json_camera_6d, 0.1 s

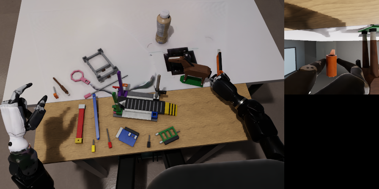R 338 -84 949, 16 -72 67, -99 -16 7, 19, tips -1 95 170, -1 136 178, -14 100 120, -32 100 120, -50 102 118. L -300 -8 619, 54 -76 36, -53 -64 -55, 45, tips -1 92 167, -6 151 175, 7 102 116, 26 106 115, 44 111 111. Camera 872, 0 -45 -90
{"right": {"position": [0.338, -0.084, 0.949], "rotation": [-0.055, 0.673, 0.738, -0.985, -0.156, 0.069], "gripper": 0.019, "thumb": [-0.001, 0.095, 0.170], "index": [-0.001, 0.136, 0.178], "middle": [-0.014, 0.100, 0.120], "ring": [-0.032, 0.100, 0.120], "little": [-0.050, 0.102, 0.118]}, "left": {"position": [-0.300, -0.008, 0.619], "rotation": [-0.654, -0.104, 0.750, -0.532, -0.641, -0.553], "gripper": 0.045, "thumb": [-0.001, 0.092, 0.167], "index": [-0.006, 0.151, 0.175], "middle": [0.007, 0.102, 0.116], "ring": [0.026, 0.106, 0.115], "little": [0.044, 0.111, 0.111]}}

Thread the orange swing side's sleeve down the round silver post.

{"right": {"position": [0.339, -0.103, 0.894], "rotation": [-0.048, 0.639, 0.767, -0.992, -0.123, 0.041], "gripper": 0.000, "thumb": [-0.001, 0.095, 0.170], "index": [-0.001, 0.136, 0.178], "middle": [-0.014, 0.100, 0.120], "ring": [-0.032, 0.100, 0.119], "little": [-0.050, 0.102, 0.118]}, "left": {"position": [-0.300, -0.008, 0.619], "rotation": [-0.653, -0.103, 0.750, -0.532, -0.641, -0.552], "gripper": 0.050, "thumb": [-0.001, 0.093, 0.167], "index": [-0.005, 0.150, 0.175], "middle": [0.007, 0.102, 0.116], "ring": [0.026, 0.106, 0.115], "little": [0.044, 0.111, 0.111]}}
